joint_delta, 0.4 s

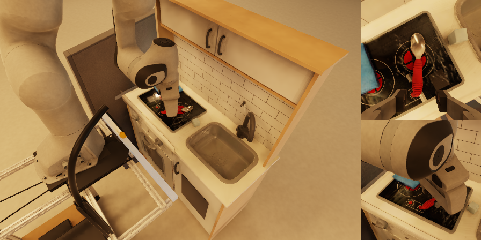R joints -3 23 -1 -160 -3 182 72, 351 -20 55, 0 0 -100, -47 -88 0, 43. Camera -4 -538 687, 41 51 -76, 78 -63 0

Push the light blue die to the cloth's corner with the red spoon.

R508512494504494509511503
